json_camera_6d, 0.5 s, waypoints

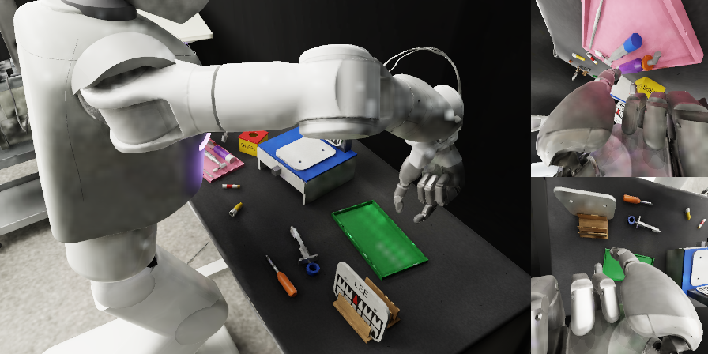R 299 76 877, -49 86 15, -87 -48 -11, 31, tips -50 -74 197, -48 -114 197, -30 -74 98, -9 -79 96, 11 -86 85. L -155 -111 1350, 40 89 20, 79 -45 42, 31, tips -50 75 196, -51 117 198, -25 80 101, -5 81 94, 14 86 83. Camera 819, 0 -77 -63
{"right": {"position": [0.299, 0.076, 0.877], "rotation": [0.025, 0.188, -0.982, -0.870, -0.479, -0.114], "gripper": 0.031, "thumb": [-0.050, -0.074, 0.197], "index": [-0.048, -0.114, 0.197], "middle": [-0.030, -0.074, 0.098], "ring": [-0.009, -0.079, 0.096], "little": [0.011, -0.086, 0.085]}, "left": {"position": [-0.155, -0.111, 1.350], "rotation": [-0.463, 0.008, 0.886, 0.789, -0.451, 0.417], "gripper": 0.031, "thumb": [-0.050, 0.075, 0.196], "index": [-0.051, 0.117, 0.198], "middle": [-0.025, 0.080, 0.101], "ring": [-0.005, 0.081, 0.094], "little": [0.014, 0.086, 0.083]}}

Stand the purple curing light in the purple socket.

{"right": {"position": [0.299, 0.075, 0.877], "rotation": [0.024, 0.189, -0.982, -0.870, -0.479, -0.114], "gripper": 0.031, "thumb": [-0.050, -0.074, 0.197], "index": [-0.048, -0.114, 0.197], "middle": [-0.030, -0.074, 0.098], "ring": [-0.009, -0.079, 0.096], "little": [0.011, -0.086, 0.085]}, "left": {"position": [-0.150, -0.087, 1.371], "rotation": [-0.449, 0.003, 0.894, 0.801, -0.441, 0.404], "gripper": 0.031, "thumb": [-0.050, 0.075, 0.196], "index": [-0.051, 0.117, 0.198], "middle": [-0.025, 0.080, 0.101], "ring": [-0.005, 0.081, 0.094], "little": [0.014, 0.086, 0.083]}}
